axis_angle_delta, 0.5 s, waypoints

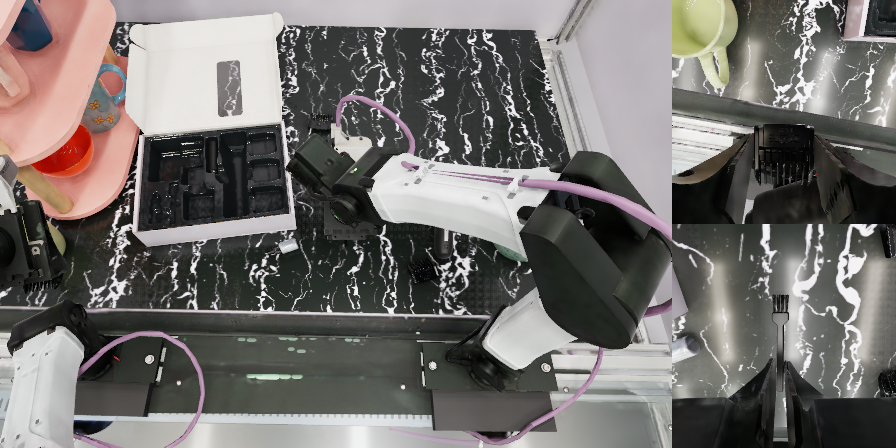R 216 -82 62, 43 3 -90, 4 -100 -1, 5. L 105 345 158, 51 9 -85, 20 -98 2, 46. Camera -103 -67 724, 45 0 -90, 2 -100 1

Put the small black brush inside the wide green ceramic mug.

right position: -0.8 -7.2 3.5; rotation: -0.03 0.98 0.20 8.3; gripper: 0.0
left position: 1.2 0.6 0.8; rotation: 0.48 -0.86 -0.18 3.6; gripper: 0.0
